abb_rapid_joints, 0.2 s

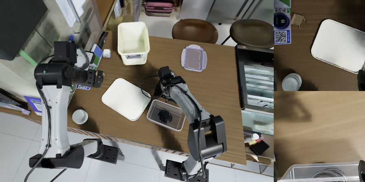R joints 28 106 81 -55 11 38, 354 -79 97, 25 -8 -97, -20 -98 3, 98. L joints 13 76 99 -84 5 11, 273 277 320, 49 1 -87, 1 -100 -1, 98. Camera -11 -10 873, 42 13 -90, 22 -98 -4
T_ROB_R: MoveAbsJ [27.7,105.5,81.0,-54.6,10.5,37.8], vmax, fine, tool0;
T_ROB_R: g_MoveTo 97.6;
T_ROB_L: MoveAbsJ [12.9,76.4,98.8,-83.8,5.5,10.8], vmax, fine, tool0;
T_ROB_L: g_MoveTo 97.6;

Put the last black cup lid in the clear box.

T_ROB_R: MoveAbsJ [25.1,111.1,89.3,-55.6,9.6,34.3], vmax, fine, tool0;
T_ROB_R: g_MoveTo 98.2;
